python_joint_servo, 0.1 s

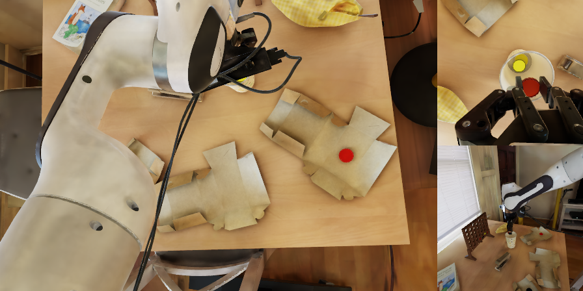R joints 5 42 -12 -83 10 123 -25, 720 -43 138, -1 1 -100, -30 95 1, 30. Camera 459 -200 848, 12 24 -96, 2 -97 -24
arm.servo_j([0.095, 0.724, -0.205, -1.442, 0.170, 2.150, -0.442])
arm.gripper.move(0.030)

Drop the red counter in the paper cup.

arm.servo_j([0.098, 0.719, -0.208, -1.450, 0.163, 2.152, -0.440])
arm.gripper.move(0.000)
